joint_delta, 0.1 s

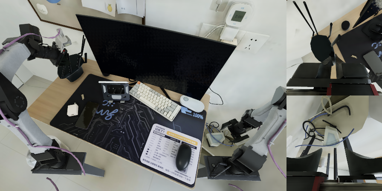R joints -39 151 59 2 1 29, 224 -562 -245, 0 -2 -100, -93 -38 0, 87. L joints 12 109 101 -48 32 53, 474 436 185, 58 -41 -70, -71 -67 -19, 10. Camera -84 -5 719, 54 3 -84, 3 -100 -1

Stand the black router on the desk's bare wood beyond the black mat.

R496536534510486499501 L506483478520522526490
